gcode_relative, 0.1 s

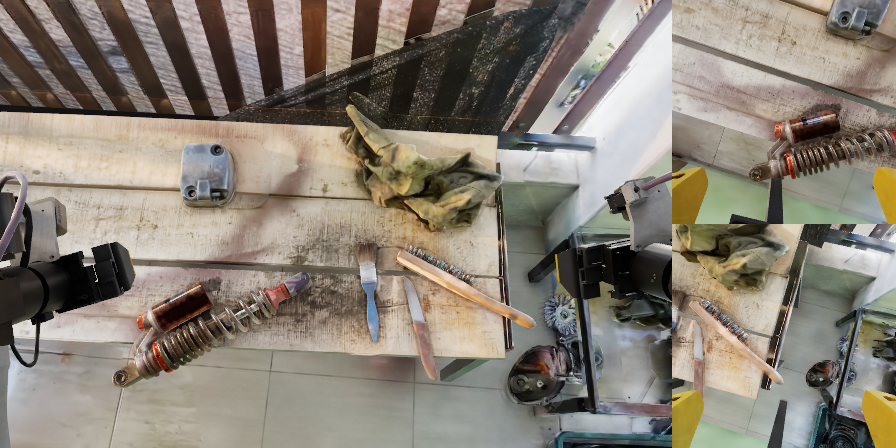R 287 -310 273, 49 15 -86, 21 -98 -5, 92. L 259 360 271, 40 7 -91, 27 -96 5, 94. Camera 69 18 904, 38 2 -92, 0 -100 -2

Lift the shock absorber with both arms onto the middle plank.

T1 G91 G1 X-0.2 Y6.5 Z-2.9 A0.5 B0.0 C1.8 S89.1
T2 G91 G1 X-1.9 Y0.2 Z-2.6 A-0.2 B0.3 C1.9 S92.9
